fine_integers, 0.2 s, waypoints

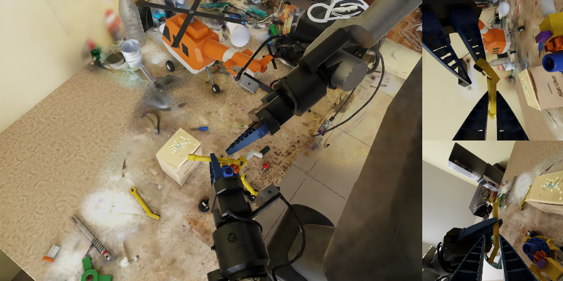R 262 -19 230, 32 88 -34, 36 -45 -82, 21. L 287 20 213, 73 -68 -12, 0 18 -98, 10. Camera 156 215 733, 27 -40 -88, -82 -57 0
26185,-1947,22998,-19563,-1624,-5797,2072,28729,1968,21307,-6729,18696,-15580,1025

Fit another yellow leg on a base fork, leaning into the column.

26467,-2978,28176,-19531,-2277,-5882,2139,28718,1974,21296,-6739,18698,-15568,0
